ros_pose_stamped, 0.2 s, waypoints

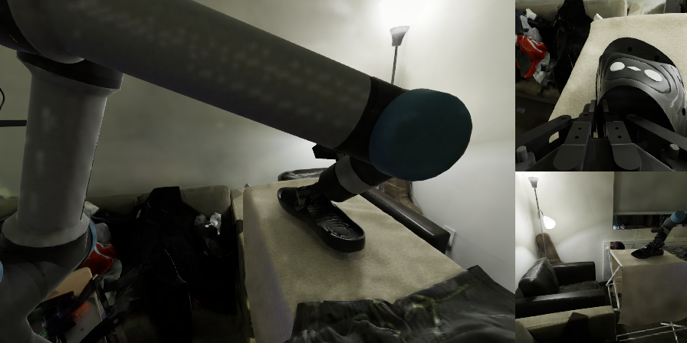R 574 -138 187, 6 74 -67, 95 -26 -20, 6. Camera 161 -436 447, 63 70 -33, 74 -67 -3
pose: {position: {x: 0.5736, y: -0.1379, z: 0.1873}, orientation: {x: -0.749, y: -0.524, z: -0.258, w: 0.313}}
gripper: {position: 0.0059}

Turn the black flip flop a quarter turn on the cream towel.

pose: {position: {x: 0.5739, y: -0.1393, z: 0.1814}, orientation: {x: -0.742, y: -0.536, z: -0.250, w: 0.316}}
gripper: {position: 0.0000}
